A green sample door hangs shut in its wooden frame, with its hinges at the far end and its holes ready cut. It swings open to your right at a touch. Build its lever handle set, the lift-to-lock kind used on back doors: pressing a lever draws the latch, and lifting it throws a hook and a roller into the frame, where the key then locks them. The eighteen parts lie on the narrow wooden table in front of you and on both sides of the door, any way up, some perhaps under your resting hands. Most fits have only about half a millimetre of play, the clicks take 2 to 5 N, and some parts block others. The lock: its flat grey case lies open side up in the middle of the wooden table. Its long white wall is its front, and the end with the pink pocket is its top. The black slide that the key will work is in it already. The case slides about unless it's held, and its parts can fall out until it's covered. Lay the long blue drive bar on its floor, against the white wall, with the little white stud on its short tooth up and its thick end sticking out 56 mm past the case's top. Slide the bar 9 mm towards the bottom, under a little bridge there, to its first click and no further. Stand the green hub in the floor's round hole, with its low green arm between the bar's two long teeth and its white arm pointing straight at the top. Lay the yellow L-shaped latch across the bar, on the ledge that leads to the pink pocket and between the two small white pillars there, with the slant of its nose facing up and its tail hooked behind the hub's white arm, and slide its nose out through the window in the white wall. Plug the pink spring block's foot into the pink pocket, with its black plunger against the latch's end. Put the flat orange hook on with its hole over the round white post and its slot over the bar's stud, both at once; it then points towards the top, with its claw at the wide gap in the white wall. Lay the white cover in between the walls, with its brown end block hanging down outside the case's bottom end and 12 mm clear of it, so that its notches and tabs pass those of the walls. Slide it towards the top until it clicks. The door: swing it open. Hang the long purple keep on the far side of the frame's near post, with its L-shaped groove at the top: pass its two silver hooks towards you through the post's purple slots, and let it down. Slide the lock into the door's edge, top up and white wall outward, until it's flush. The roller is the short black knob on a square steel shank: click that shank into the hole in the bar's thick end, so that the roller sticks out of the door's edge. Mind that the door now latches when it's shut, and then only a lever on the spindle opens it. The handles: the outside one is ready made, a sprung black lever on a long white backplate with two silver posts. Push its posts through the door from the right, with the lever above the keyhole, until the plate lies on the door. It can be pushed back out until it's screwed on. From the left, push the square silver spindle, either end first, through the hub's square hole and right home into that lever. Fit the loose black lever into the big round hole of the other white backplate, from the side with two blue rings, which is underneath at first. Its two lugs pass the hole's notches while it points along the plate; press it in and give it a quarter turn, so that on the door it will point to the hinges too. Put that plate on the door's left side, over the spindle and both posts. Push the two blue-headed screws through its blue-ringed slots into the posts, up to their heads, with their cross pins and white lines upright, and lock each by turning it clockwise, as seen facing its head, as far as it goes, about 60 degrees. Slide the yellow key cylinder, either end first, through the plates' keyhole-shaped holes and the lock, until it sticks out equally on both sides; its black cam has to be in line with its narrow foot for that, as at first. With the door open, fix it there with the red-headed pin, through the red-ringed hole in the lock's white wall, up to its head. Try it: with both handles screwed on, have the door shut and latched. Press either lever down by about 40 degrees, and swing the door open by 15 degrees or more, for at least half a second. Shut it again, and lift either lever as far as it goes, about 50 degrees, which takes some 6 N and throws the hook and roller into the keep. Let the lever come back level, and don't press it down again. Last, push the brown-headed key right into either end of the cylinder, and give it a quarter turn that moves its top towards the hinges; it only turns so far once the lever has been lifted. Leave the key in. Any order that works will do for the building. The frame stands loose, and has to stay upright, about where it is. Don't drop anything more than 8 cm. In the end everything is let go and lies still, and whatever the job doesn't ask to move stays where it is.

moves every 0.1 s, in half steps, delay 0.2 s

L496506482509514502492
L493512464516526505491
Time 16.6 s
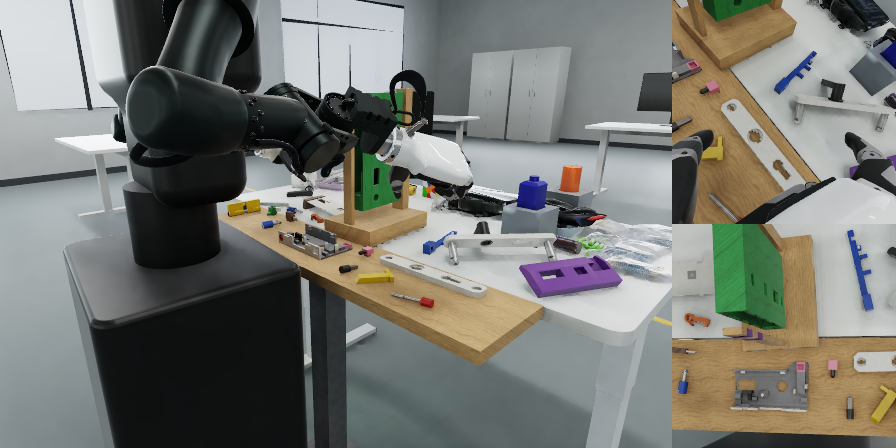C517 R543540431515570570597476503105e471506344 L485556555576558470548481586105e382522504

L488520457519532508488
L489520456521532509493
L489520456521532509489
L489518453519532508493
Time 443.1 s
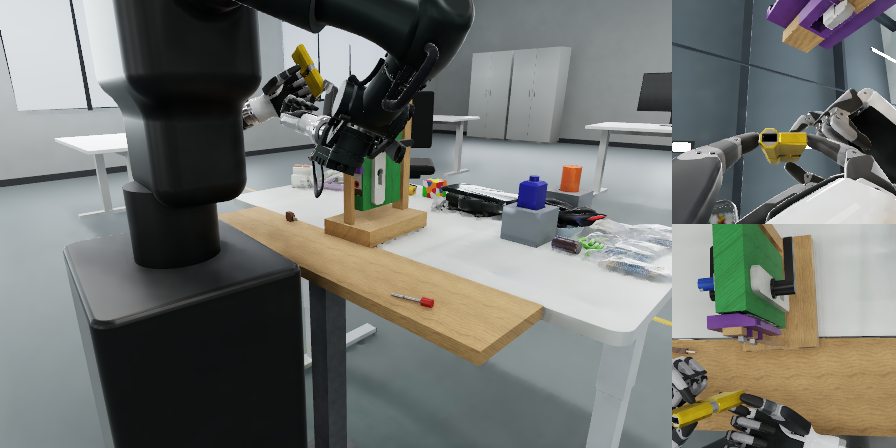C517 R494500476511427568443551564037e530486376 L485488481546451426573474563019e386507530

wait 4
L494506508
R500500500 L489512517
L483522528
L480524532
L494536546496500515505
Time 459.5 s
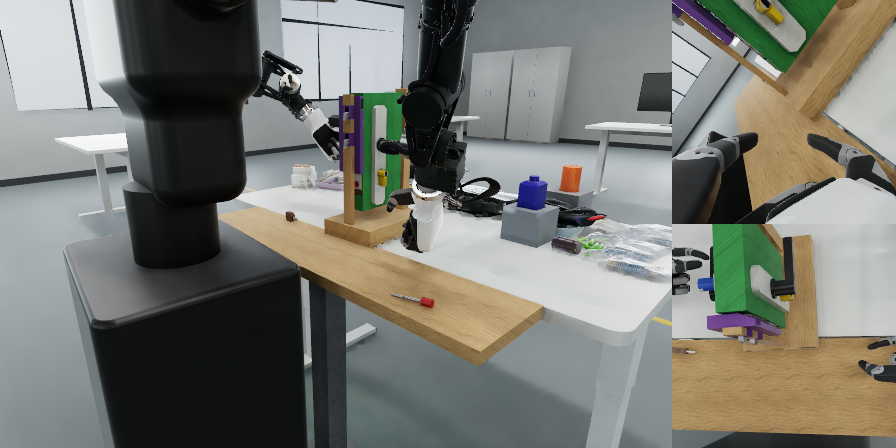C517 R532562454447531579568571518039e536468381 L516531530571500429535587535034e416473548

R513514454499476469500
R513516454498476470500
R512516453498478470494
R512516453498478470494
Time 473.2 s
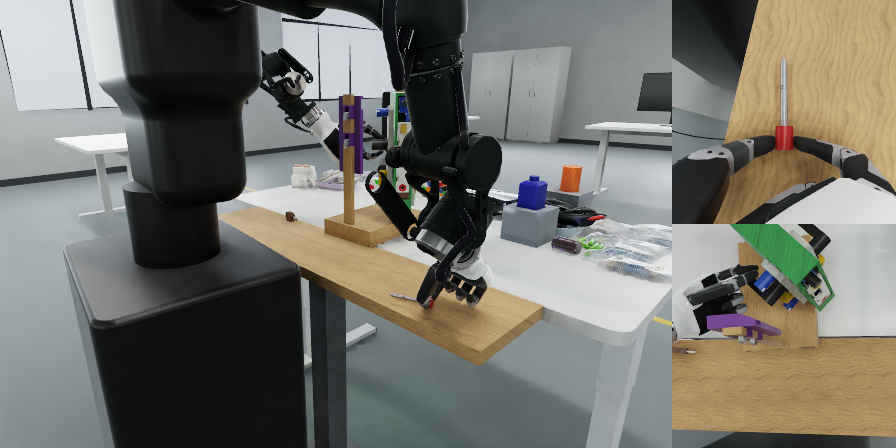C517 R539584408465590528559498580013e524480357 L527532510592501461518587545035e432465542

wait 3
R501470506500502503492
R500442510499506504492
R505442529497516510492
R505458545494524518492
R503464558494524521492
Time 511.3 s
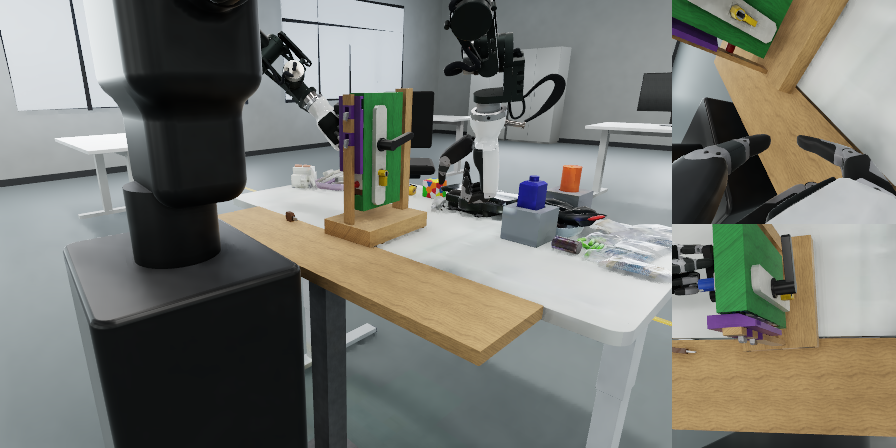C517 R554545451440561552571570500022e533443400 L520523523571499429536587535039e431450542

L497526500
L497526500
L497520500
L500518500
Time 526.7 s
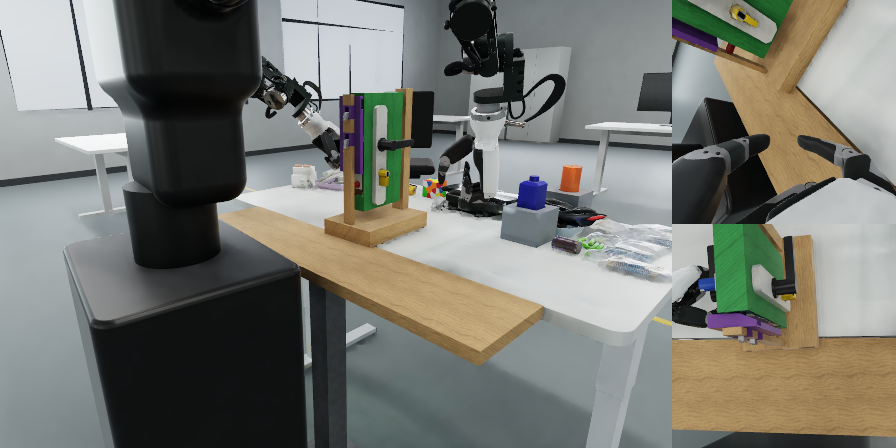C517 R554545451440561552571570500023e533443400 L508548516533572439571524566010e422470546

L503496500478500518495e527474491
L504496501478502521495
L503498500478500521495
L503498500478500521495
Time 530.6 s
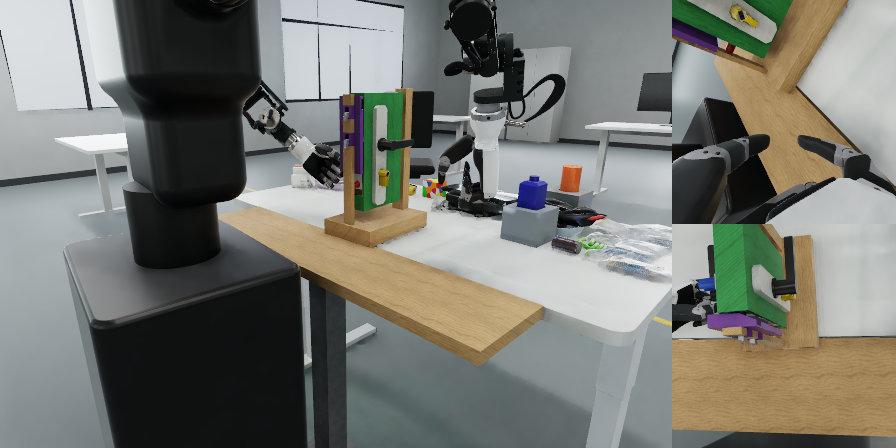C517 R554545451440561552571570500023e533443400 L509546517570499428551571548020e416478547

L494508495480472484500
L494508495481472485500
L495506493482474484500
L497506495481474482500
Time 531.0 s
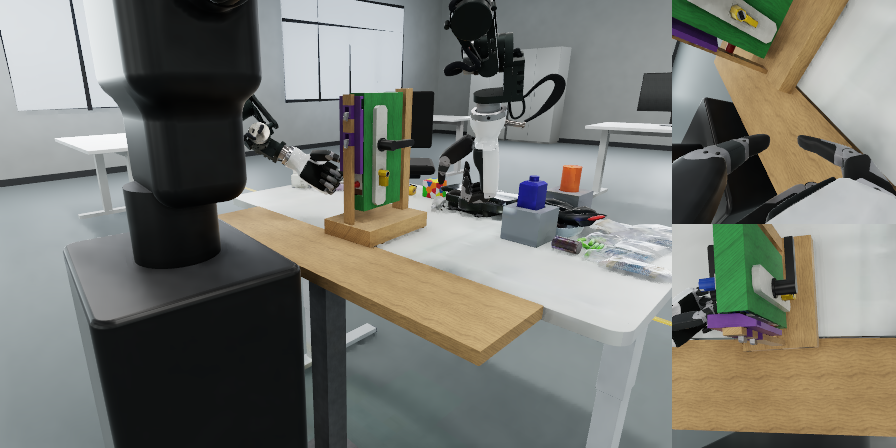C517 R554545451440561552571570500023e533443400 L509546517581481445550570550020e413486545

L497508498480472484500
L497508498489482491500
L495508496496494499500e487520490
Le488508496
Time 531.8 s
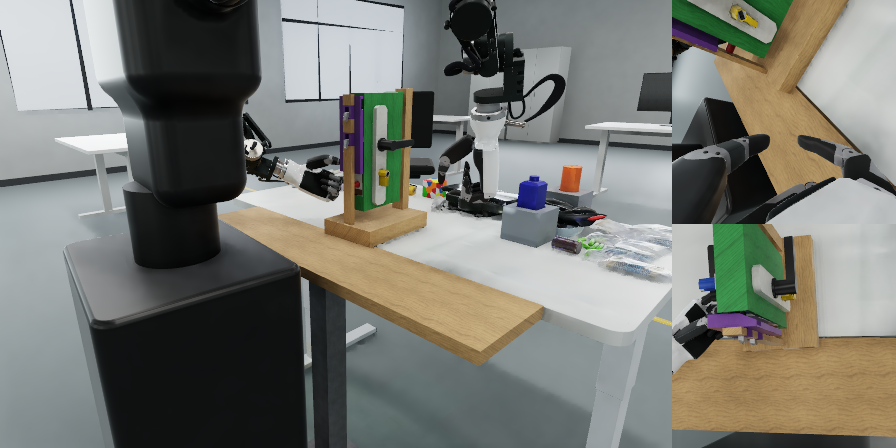C517 R554545451440561552571570500023e533443400 L509547516587464465549571551020e410498540

hold
L500502500500500500478
L500502500500500500478
L500500500500500500495
L500500500500500500495
L500500500500500500495
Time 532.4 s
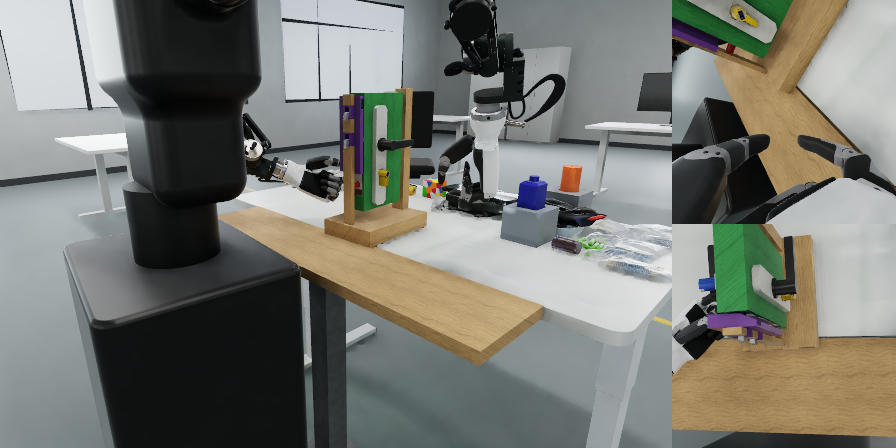C517 R554545451440561552571570500023e533443400 L509547516587464466549571551010e410497540

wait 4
L500500500491500508495
L501498498482500516495
L501498498480500520495
L501498498480502520495
L501498498480502520495
L501498498481500521495e493482509
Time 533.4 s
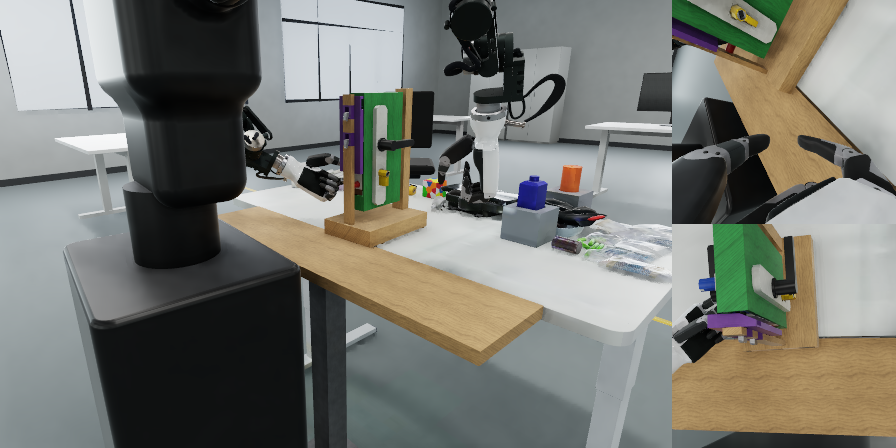C517 R554545451440561552571570500023e533443400 L509547516591470470540582541010e409494542

L501498498481500521495e493482509
L501498498480500520495
L501498498489502511495
hold
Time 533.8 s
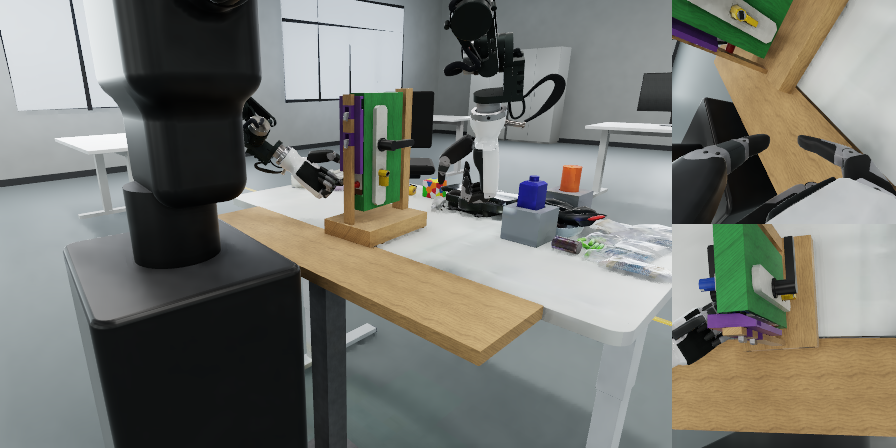C517 R554545451440561552571570500023e533443400 L509547516594480474528592528010e407490544

hold
hold
hold
L501498498490500510495
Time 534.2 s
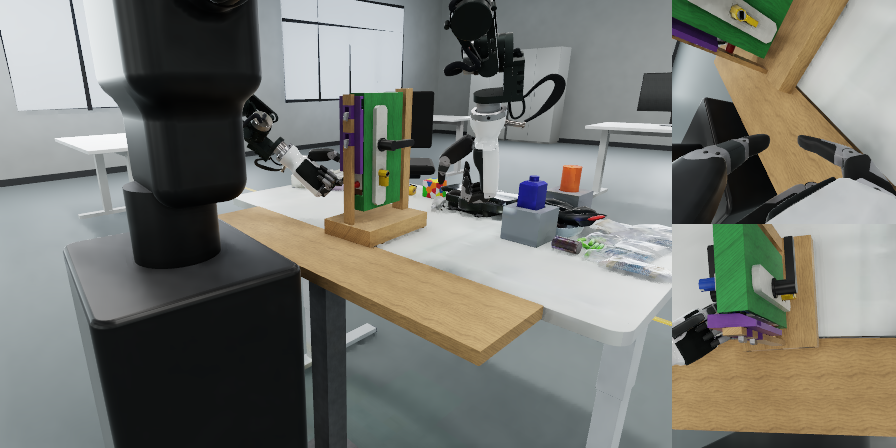C517 R554545451440561552571570500023e533443400 L509547516595482474525594525010e407489544

L501498498478500518495
L501498498475500521495
L501498498477502523495
L501498498480502520495
L501498498485500516495
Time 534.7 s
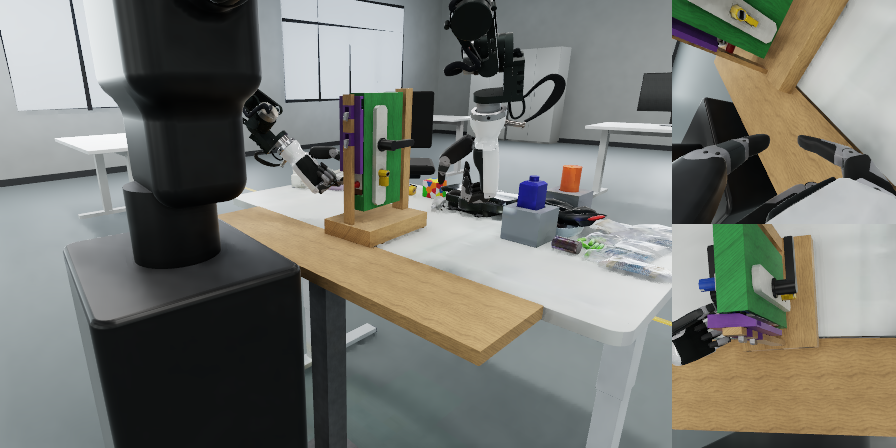C517 R554545451440561552571570500023e533443400 L509547516597491476512599511010e408486546

L501498498487500513495
L501498498489500511495
L501498498490500510495
L503498500490502510495
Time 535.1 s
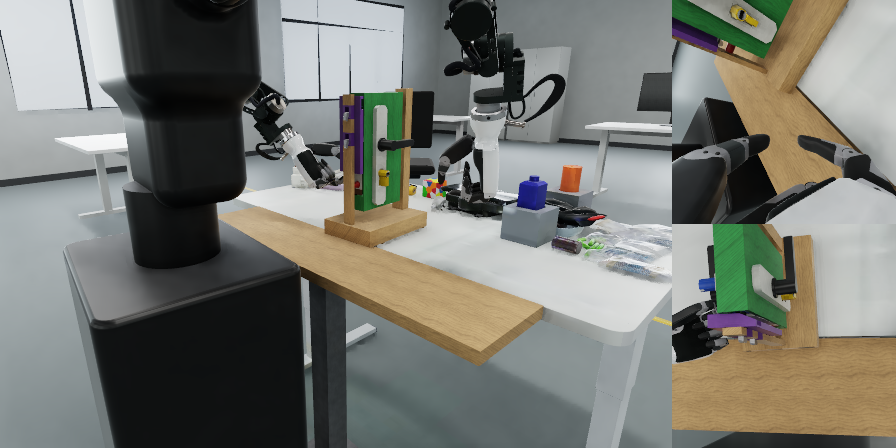C517 R554545451440561552571570500023e533443400 L509547516597499477501600500010e410483546

L503498500488502509495
L503498500490500510495
L501498498493500505495
hold
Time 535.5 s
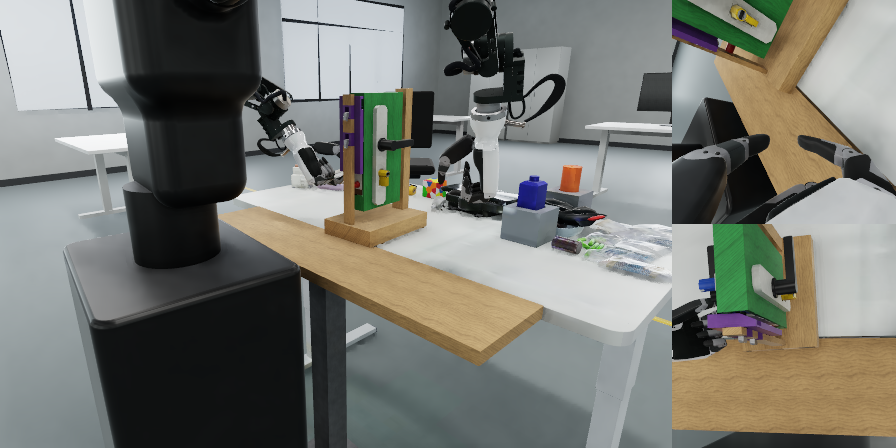C517 R554545451440561552571570500023e533443400 L509547516597505476493599492010e411481547

hold
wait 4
L500500500500500500514
L500500500500500500510
L500500500500500500506
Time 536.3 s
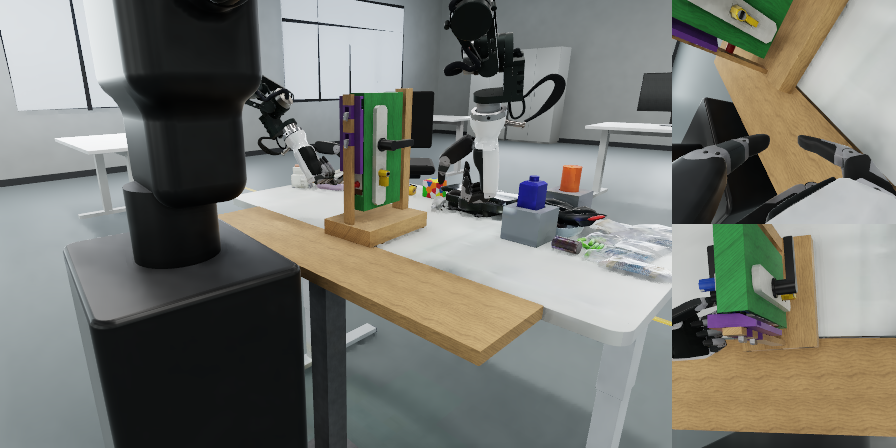C517 R554545451440561552571570500023e533443400 L509546516597506476492599490010e411481547

hold
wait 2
L497500500500500500514
L494500501500500500514
L496500502500500500509
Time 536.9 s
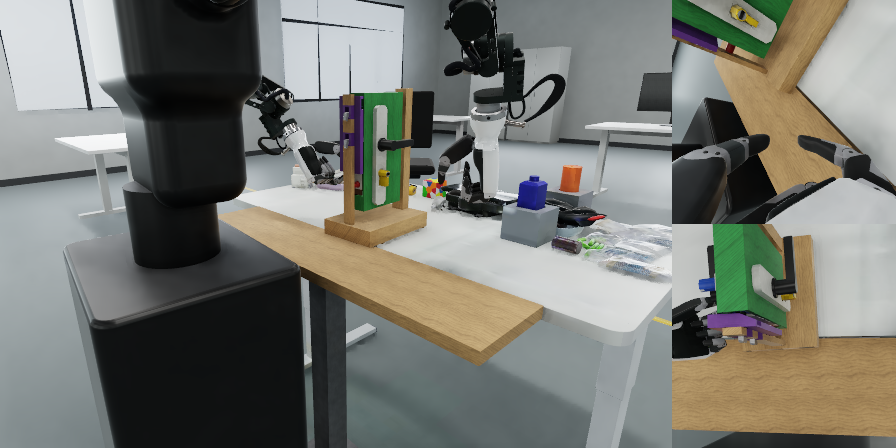C517 R554545451440561552571570500023e533443400 L509546516597505476492599490013e411481547

L498502503502500501505
L499502504
L499502504
L499500504
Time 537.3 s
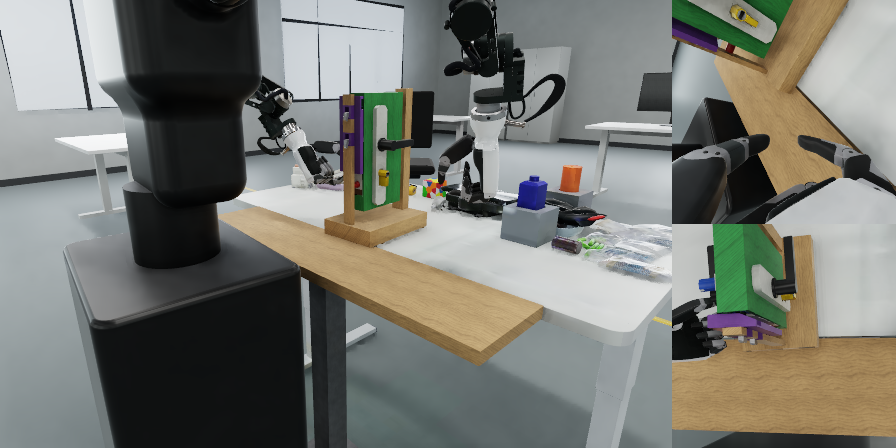C517 R554545451440561552571570500023e533443400 L509546516597505475492599490020e411481547

L499500504
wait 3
L489500504
L478500505
L459498511
L446498514
L463500509
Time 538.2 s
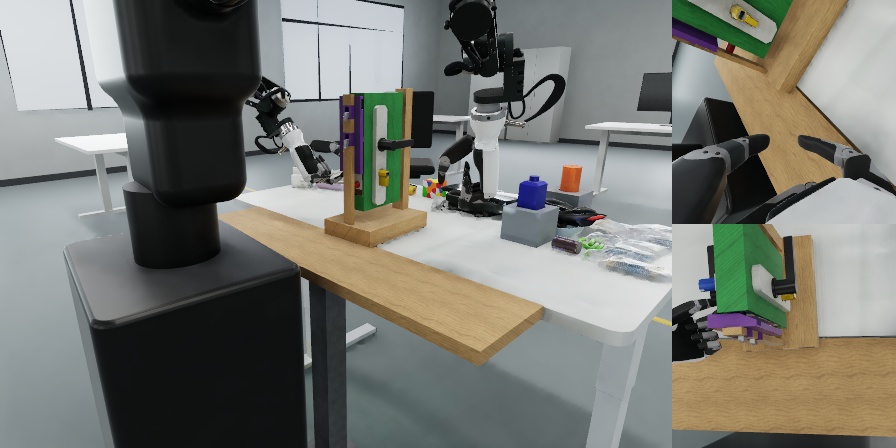C517 R554545451440561552571570500023e533443400 L506546517597506476492599491021e408479547

L470496509
L469490511
L468492515
L474494510
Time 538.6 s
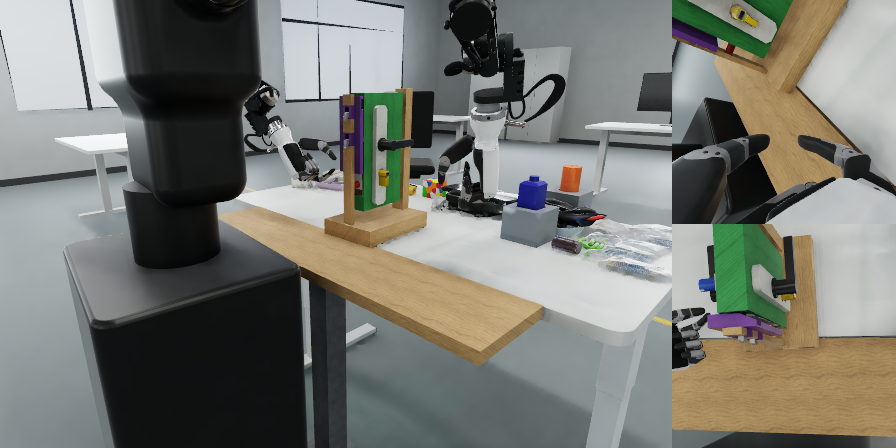C517 R554545451440561552571570500023e533443400 L497544521597506476492599491021e401476548

L478496508
L482498506
L483498505
L486498504
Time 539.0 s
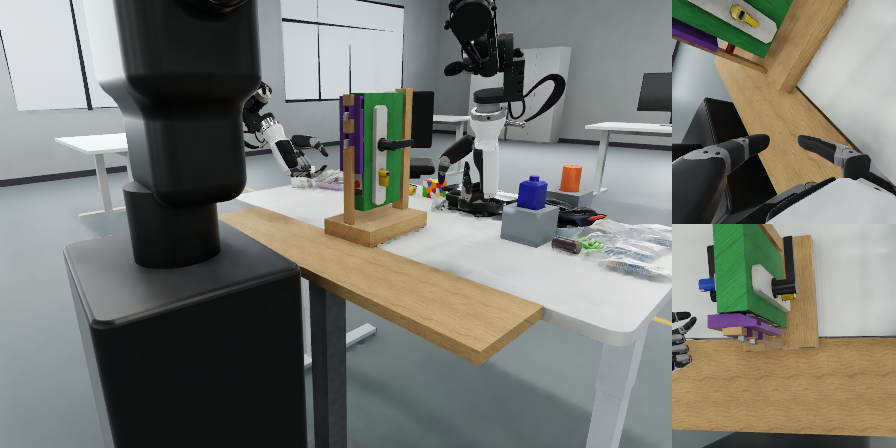C517 R554545451440561552571570500023e533443400 L494543523597506476492599491021e397474548

L486498504
L488498503
L489500501
L493500499
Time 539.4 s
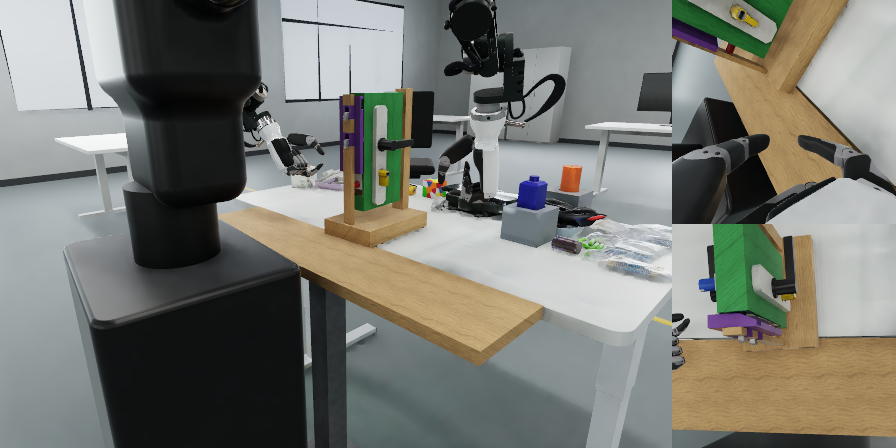C517 R554545451440561552571570500023e533443400 L491542524597506476492599491021e395472548

L497502498
L498502496
L498502496
hold
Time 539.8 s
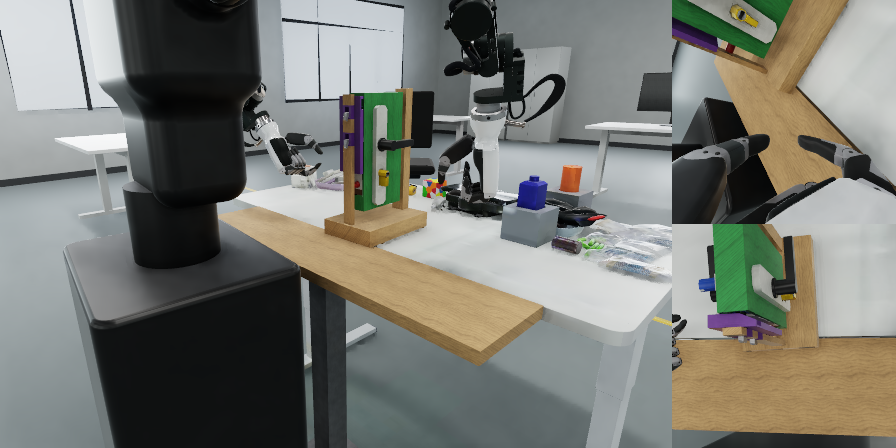C517 R554545451440561552571570500023e533443400 L490542525597506476492599491021e394472548

hold
hold
hold
hold
hold
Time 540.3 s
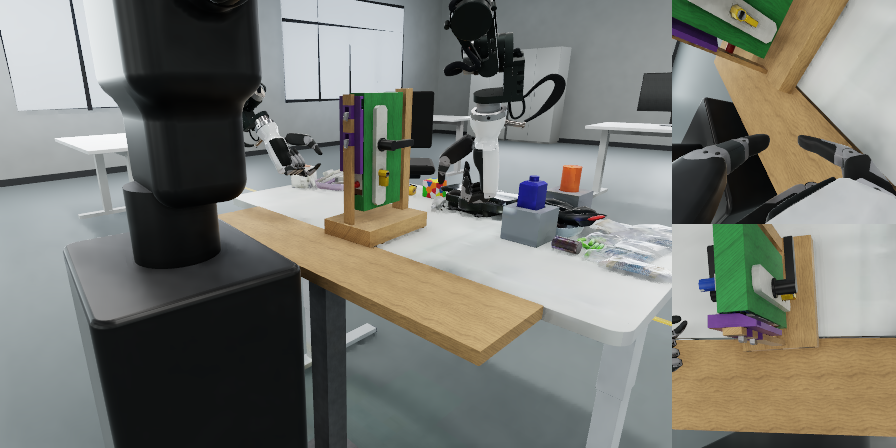C517 R554545451440561552571570500023e533443400 L490542524597506476492599490021e394472548

hold
hold
hold
hold
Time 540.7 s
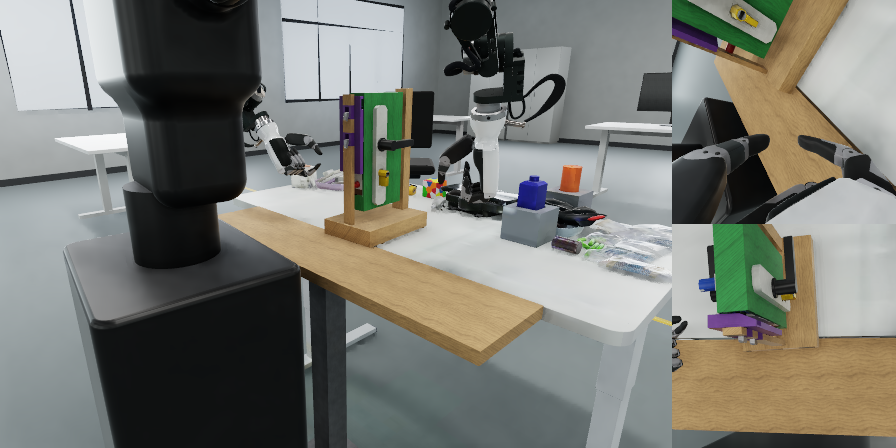C517 R554545451440561552571570500023e533443400 L490542524597506476492599490021e394472548

hold
hold
hold
hold
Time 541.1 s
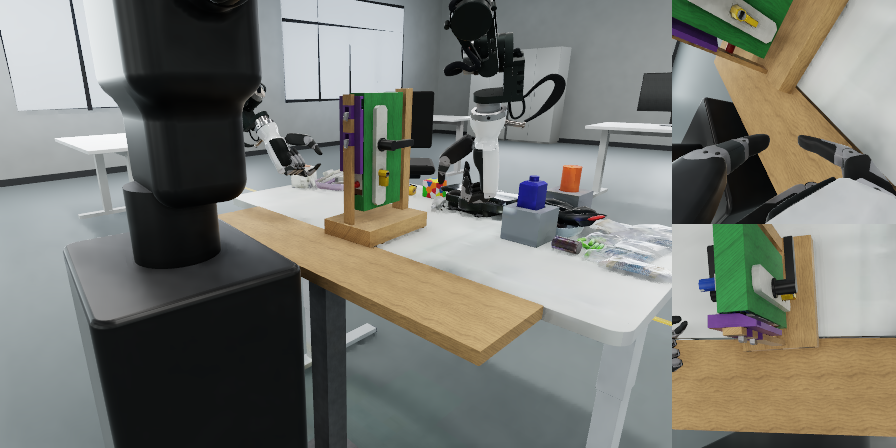C517 R554545451440561552571570500023e533443400 L490542524597506476492599490021e394472548

done
